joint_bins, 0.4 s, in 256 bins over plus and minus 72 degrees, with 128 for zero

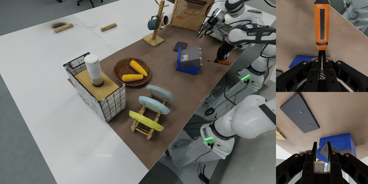R joints -38 0 47 -130 48 133 66, 534 -175 141, 12 58 -81, -99 2 -13, 24. L joints -3 -18 -48 -134 -19 120 107, 289 6 135, -1 -2 -100, -57 82 -1, 5. Camera 254 958 743, 34 -44 -83, -72 -69 8

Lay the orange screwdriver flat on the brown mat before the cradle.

139 145 124 140 85 130 154 70 132 140 122 122 140 144 124 0
